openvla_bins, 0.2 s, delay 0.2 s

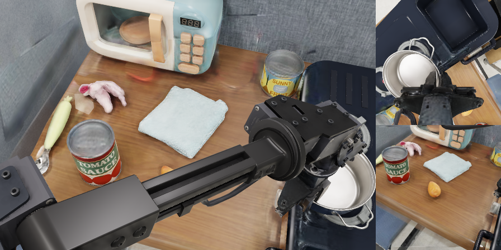R 139 82 498, 9 52 85, -77 58 -28, 9. Camera 576, 0 -57 -82

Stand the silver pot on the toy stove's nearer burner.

130 131 134 128 129 128 0
